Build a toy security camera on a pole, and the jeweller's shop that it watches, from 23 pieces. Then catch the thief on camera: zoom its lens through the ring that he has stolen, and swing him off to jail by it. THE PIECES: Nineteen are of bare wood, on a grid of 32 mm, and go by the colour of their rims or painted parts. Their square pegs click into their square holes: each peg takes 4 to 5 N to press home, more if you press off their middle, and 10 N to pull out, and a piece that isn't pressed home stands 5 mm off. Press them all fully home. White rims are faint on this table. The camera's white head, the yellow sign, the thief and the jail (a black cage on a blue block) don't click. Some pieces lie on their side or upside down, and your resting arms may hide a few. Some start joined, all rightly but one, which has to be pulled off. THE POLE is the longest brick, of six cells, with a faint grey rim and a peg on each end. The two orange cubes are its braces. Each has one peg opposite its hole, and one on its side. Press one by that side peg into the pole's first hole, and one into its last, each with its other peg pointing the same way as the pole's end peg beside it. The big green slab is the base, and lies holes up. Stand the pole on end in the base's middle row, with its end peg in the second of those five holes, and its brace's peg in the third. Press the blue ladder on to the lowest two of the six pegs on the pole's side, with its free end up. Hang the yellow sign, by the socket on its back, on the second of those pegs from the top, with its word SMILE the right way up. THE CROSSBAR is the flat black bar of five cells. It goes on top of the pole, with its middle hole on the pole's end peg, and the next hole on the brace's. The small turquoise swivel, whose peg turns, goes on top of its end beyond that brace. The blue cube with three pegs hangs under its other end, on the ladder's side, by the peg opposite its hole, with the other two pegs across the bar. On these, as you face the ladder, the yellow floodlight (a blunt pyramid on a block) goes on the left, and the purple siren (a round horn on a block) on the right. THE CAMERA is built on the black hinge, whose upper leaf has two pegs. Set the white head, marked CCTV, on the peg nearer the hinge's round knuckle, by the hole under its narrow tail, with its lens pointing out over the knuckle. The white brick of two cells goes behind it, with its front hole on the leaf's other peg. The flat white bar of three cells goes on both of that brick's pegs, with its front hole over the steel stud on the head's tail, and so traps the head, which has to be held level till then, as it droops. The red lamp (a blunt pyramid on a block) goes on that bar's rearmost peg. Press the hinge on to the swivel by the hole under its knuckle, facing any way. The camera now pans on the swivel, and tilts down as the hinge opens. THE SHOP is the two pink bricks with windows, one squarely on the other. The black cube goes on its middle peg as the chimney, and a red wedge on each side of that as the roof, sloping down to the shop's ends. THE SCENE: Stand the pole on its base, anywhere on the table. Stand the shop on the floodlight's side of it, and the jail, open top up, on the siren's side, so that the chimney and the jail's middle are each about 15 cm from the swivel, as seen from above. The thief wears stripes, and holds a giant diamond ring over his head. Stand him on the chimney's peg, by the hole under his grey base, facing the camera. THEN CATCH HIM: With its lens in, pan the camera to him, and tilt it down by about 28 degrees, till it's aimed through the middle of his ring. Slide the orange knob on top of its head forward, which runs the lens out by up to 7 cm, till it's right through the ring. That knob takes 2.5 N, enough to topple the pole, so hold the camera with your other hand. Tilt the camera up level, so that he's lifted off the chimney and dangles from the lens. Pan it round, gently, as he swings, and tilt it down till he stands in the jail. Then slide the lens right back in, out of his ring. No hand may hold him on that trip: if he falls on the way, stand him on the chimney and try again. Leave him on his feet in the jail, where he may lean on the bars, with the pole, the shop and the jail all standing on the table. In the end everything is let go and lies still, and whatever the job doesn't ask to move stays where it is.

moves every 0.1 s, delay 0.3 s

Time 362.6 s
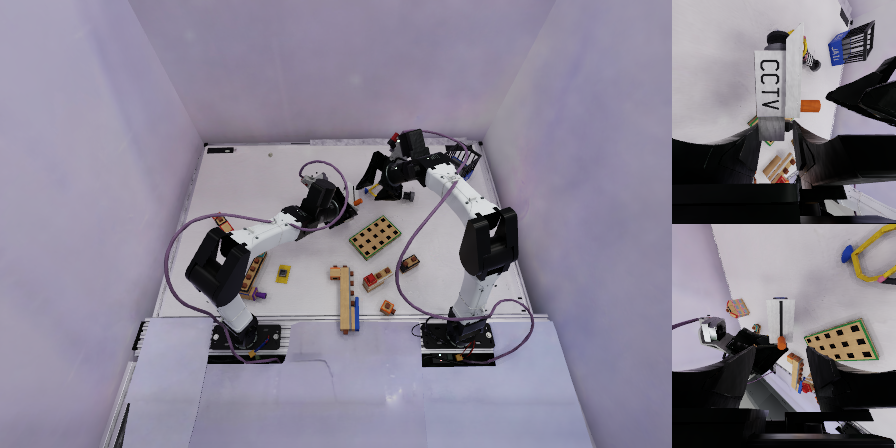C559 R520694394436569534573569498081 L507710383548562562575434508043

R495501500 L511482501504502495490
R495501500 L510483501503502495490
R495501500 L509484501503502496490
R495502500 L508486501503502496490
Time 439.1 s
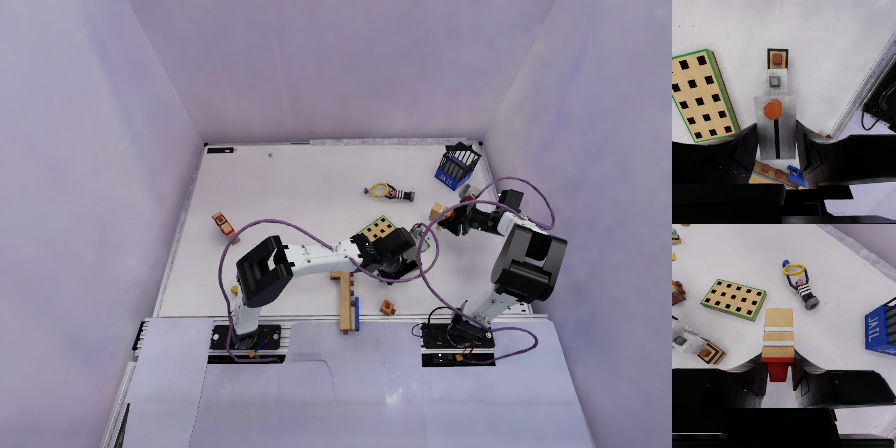C559 R580715382423535553557502582031 L541723340553581527546500411050

L505501503
L505501503
L504501503
L504501502
L503501502
L503501502
L503501502
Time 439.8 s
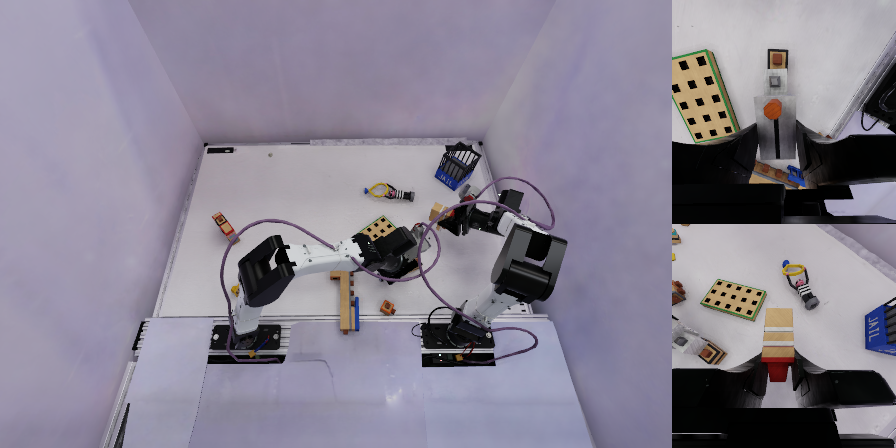C559 R580715382423535553557502582031 L541723340552581526546500411050

L503501502
L503501502
L502501502500502499490
L501500503500503500490
L500500503500504500490
L499500502500506500490
L499500502500506501490
L498500502501506501490
L499500502501505501490
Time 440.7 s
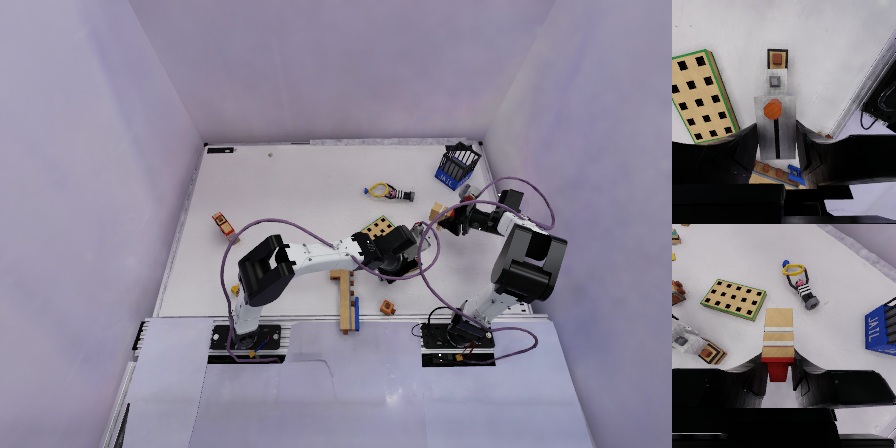C559 R580715382423535553557502582031 L541723341552582525545498411050

L499500501501504501490
hold
hold
hold
